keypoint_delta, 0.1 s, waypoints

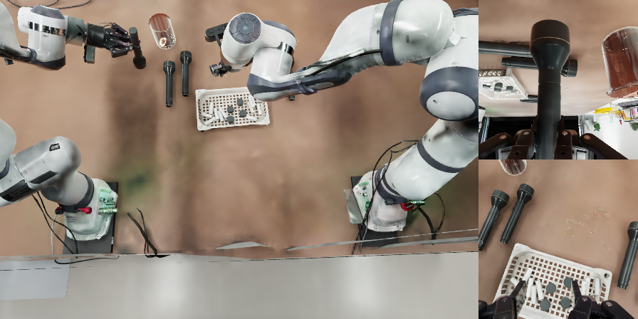R -42 868 600, -14 93 33, 93 1 37, 54. L -392 931 755, 85 51 13, -13 -3 99, 22. Camera 1112, -1 95 31, 100 1 0

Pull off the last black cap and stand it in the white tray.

R460487491502498508493497506 L527481491495522430480519472
